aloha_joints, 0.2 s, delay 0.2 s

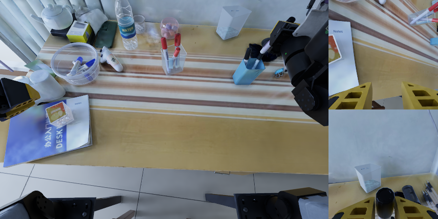R joints 6 76 44 23 18 4, 427 -317 259, 97 -20 -13, -21 -98 -3, 16. L joints 26 66 63 -69 43 0, 247 303 216, 50 -52 -70, 13 -75 65, 26. Camera 56 10 545, 43 -2 -90, -2 -100 1
[0.454, 1.158, 1.100, -1.209, 0.753, 0.001, 0.28, 0.106, 1.322, 0.769, 0.410, 0.306, 0.072, 0.17]

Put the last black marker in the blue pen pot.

[0.454, 1.158, 1.100, -1.209, 0.753, 0.001, 0.27, 0.108, 1.433, 0.651, 0.650, 0.308, 0.073, 0.00]
